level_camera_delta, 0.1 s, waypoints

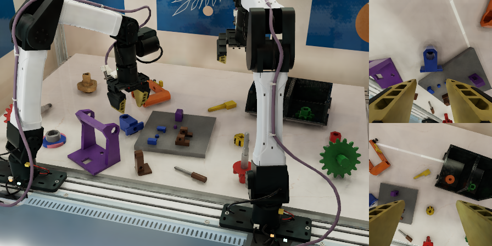R 164 553 1250, 1 92 38, 100 0 -1, 93. L -154 669 1186, 2 100 1, 77 -2 63, 51. Camera 756, 0 52 85, 100 0 0

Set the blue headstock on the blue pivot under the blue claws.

R500500499500500500500 L498513502500497502499
